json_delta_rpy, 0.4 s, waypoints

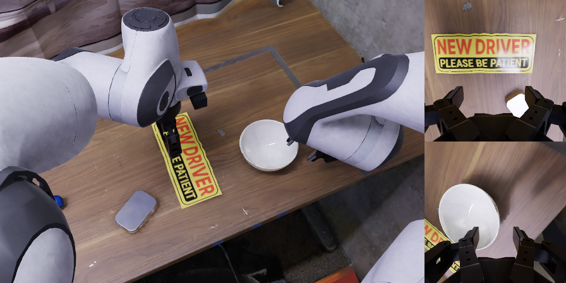R 369 -373 118, 26 16 -95, -82 -48 -31, 48. L 501 -104 153, 1 -1 -100, -100 8 -1, 85. Camera 12 19 897, 49 -23 -84, -43 -90 0

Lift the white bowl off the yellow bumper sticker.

{"right": {"position": {"x": 0.4, "y": -0.4, "z": -0.8}, "rotation": {"roll": -0.2, "pitch": 0.1, "yaw": 0.1}}, "left": {"position": {"x": 30.0, "y": -42.5, "z": -27.5}, "rotation": {"roll": 0.4, "pitch": 0.6, "yaw": -0.2}}}
